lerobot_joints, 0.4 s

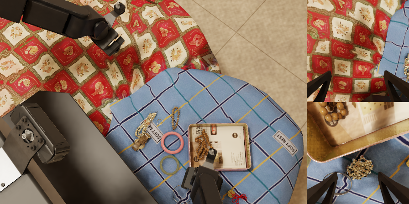R joints -38 28 96 -66 -69 -20 45, 340 -197 37, 1 -3 -100, 50 -86 3, 70. L joints 47 -54 -86 95 93 46 -37, 387 327 208, 19 1 -98, 12 -99 1, 89. Camera 137 -203 1285, 21 25 -95, 77 -64 0
{"right_j1.pos": -38.3, "right_j2.pos": 27.6, "right_j3.pos": 96.5, "right_j4.pos": -65.8, "right_j5.pos": -68.7, "right_j6.pos": -19.9, "right_j7.pos": 45.0, "right_grip.pos": 70, "left_j1.pos": 47.1, "left_j2.pos": -54.2, "left_j3.pos": -85.8, "left_j4.pos": 95.4, "left_j5.pos": 93.0, "left_j6.pos": 46.3, "left_j7.pos": -37.1, "left_grip.pos": 89}

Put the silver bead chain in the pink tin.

{"right_j1.pos": -36.9, "right_j2.pos": 25.0, "right_j3.pos": 96.4, "right_j4.pos": -58.9, "right_j5.pos": -68.9, "right_j6.pos": -16.9, "right_j7.pos": 42.6, "right_grip.pos": 70, "left_j1.pos": 47.1, "left_j2.pos": -54.2, "left_j3.pos": -85.8, "left_j4.pos": 95.4, "left_j5.pos": 93.0, "left_j6.pos": 46.3, "left_j7.pos": -37.1, "left_grip.pos": 90}
